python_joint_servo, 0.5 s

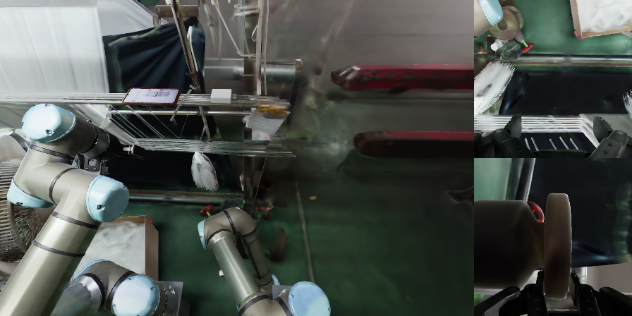R joints 119 20 112 -311 -103 89, 313 9 205, 96 28 -2, 1 5 100, 33. L joints 72 -128 112 -103 -81 -14, 367 315 799, 48 2 -88, 1 100 3, 88. Camera -83 -64 1341, 63 4 -77, 3 -100 -2
right.servo_j([2.082, 0.343, 1.957, -5.419, -1.798, 1.548])
right.gripper.move(0.033)
left.servo_j([1.259, -2.226, 1.958, -1.789, -1.418, -0.243])
left.gripper.move(0.088)

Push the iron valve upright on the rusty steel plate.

right.servo_j([2.061, 0.360, 1.945, -5.435, -1.781, 1.576])
